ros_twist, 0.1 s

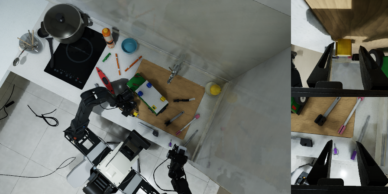R 294 -203 200, 66 24 -71, 34 -94 -1, 36. L 284 134 20, 8 -65 -76, 99 11 1, 38. Camera 237 8 1458, 12 10 -99, 65 -76 1

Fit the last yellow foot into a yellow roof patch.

right_twist: {linear: {x: 0.000, y: 0.000, z: 0.000}, angular: {x: 0.00, y: 0.00, z: 0.00}}
right_gripper: {position: 0.036}
left_twist: {linear: {x: 0.000, y: 0.000, z: 0.000}, angular: {x: 0.03, y: 0.00, z: 0.00}}
left_gripper: {position: 0.000}
